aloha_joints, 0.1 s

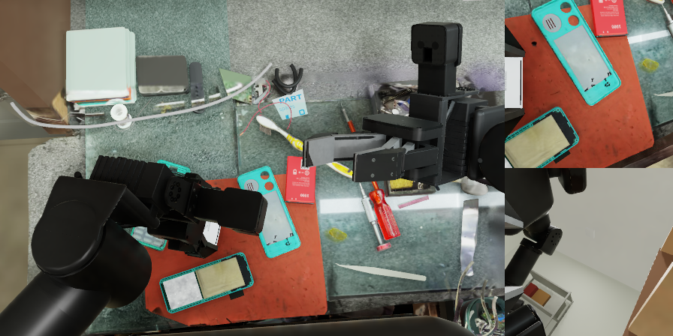R joints -9 -32 26 -90 -68 47 90, 298 -81 310, -25 79 56, 41 61 -68, 58. L joints -3 25 -43 -106 -49 27 -78, 282 56 22, -9 -33 -94, -97 26 0, 52. Camera 157 6 898, 23 -1 -97, -6 -100 0
[-0.047, 0.432, -0.744, -1.849, -0.852, 0.475, -1.359, 0.49, -0.163, -0.565, 0.451, -1.578, -1.186, 0.826, 1.568, 0.55]

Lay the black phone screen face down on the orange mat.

[-0.047, 0.430, -0.745, -1.832, -0.849, 0.465, -1.345, 0.43, -0.163, -0.564, 0.453, -1.578, -1.191, 0.822, 1.565, 0.56]
